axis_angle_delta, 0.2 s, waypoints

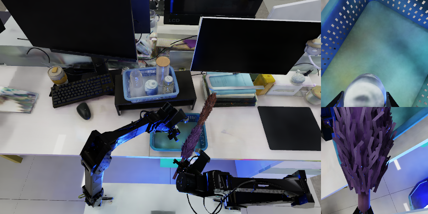R 126 -66 144, 62 33 -71, -35 -69 -63, 3. L 317 -43 82, 25 -42 -87, -87 -50 0, 45. Camera -88 29 953, 52 0 -85, 2 -100 2

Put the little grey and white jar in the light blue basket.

right position: 0.0 0.0 0.0; rotation: -0.40 0.13 0.91 0.2; gripper: 0.0
left position: -1.7 -0.1 6.4; rotation: 0.00 0.04 -1.00 11.6; gripper: 0.0
